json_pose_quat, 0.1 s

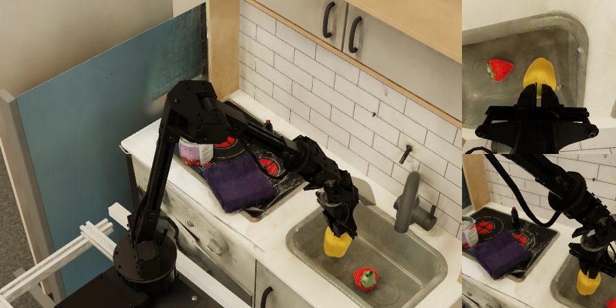R 298 -147 91, 26 -5 -96, 20 98 1, 5. Camera -429 -626 1103, 50 51 -70, 71 -70 0
{"arm": {"position": [0.298, -0.147, 0.091], "rotation": [0.135, 0.099, 0.986, -0.011], "gripper": 0.005}}

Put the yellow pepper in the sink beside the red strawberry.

{"arm": {"position": [0.296, -0.147, 0.079], "rotation": [0.130, 0.108, 0.986, -0.011], "gripper": 0.000}}
